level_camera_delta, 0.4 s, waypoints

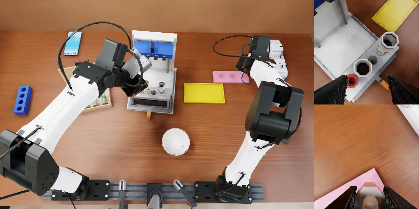R 390 795 539, 30 80 52, 86 1 -51, 25. L -58 670 393, 49 79 36, 62 -2 -78, 42. Camera 886, 0 91 41, 100 0 0

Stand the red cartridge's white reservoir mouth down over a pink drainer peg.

R500500500500500500475 L495518502498498505499
